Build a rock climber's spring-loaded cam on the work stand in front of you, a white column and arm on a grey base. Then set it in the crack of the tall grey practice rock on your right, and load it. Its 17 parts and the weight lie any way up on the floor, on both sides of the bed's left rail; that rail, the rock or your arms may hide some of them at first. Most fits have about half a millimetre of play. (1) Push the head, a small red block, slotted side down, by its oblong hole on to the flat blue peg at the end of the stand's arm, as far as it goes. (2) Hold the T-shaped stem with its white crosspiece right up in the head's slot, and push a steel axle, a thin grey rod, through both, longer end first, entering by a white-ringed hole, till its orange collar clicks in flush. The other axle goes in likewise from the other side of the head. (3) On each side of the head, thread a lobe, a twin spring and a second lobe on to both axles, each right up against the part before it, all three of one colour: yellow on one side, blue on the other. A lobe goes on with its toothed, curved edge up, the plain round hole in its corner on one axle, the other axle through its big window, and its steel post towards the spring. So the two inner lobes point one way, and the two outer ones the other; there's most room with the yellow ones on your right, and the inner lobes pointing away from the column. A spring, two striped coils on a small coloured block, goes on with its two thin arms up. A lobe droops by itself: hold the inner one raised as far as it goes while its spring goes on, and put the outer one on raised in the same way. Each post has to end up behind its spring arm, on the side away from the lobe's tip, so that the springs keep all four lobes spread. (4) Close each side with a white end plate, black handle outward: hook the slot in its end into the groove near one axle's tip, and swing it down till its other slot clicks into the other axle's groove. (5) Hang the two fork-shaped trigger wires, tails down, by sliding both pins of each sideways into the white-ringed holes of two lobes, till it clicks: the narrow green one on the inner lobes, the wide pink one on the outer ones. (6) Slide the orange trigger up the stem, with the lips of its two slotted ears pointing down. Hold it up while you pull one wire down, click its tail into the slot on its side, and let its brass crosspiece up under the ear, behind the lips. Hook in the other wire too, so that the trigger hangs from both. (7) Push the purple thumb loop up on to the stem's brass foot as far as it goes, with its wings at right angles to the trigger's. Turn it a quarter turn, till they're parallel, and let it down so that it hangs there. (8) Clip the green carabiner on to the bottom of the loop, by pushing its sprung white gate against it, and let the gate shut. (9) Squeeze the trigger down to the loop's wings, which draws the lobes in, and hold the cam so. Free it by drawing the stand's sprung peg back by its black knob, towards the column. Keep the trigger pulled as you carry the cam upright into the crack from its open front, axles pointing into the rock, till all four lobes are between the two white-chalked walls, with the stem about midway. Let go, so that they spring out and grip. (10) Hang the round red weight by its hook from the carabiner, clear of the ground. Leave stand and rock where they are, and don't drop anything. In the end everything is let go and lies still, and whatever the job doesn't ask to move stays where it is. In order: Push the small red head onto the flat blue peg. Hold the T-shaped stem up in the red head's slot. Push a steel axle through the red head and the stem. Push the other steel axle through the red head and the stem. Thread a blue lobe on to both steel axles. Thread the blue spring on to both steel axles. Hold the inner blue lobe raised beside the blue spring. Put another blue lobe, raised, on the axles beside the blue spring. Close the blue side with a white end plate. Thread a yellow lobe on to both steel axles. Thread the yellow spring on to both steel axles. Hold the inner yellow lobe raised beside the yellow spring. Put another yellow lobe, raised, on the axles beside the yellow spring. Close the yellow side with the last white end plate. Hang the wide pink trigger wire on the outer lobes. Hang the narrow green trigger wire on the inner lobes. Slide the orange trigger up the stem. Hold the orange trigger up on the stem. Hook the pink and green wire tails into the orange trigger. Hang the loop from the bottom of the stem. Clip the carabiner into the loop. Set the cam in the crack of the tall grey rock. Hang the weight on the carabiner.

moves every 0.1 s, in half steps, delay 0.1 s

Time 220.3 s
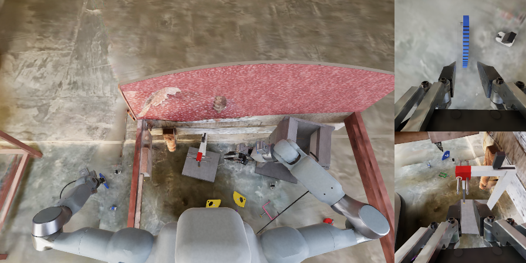C566 R535771336423563513516499599019e646717255 L353865322485596523586502550031e371721251

L495524504
L493542508499502502500
L494546506
L490528501
L488522500
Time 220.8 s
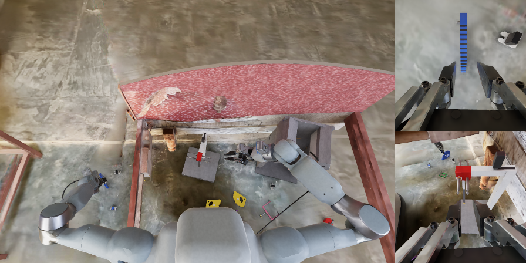C566 R535771336423563513516499599019e646717255 L353872324485596523587502549031e372726255

L492522502
L494522503
L495518502
L493514501
